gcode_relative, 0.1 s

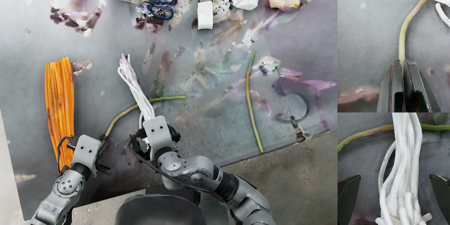R 232 56 27, 57 38 -73, 38 -91 -18, 75. L 213 172 12, 74 -32 -59, -39 -92 1, 2. Camera 148 3 853, 16 1 -99, 4 -100 0

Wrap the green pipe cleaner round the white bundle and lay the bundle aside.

T1 G91 G1 X-3.3 Y-0.8 Z-0.6 A-1.0 B-0.7 C0.0 S76.2
T2 G91 G1 X0.0 Y0.0 Z0.0 A0.0 B0.0 C0.0 S0.0
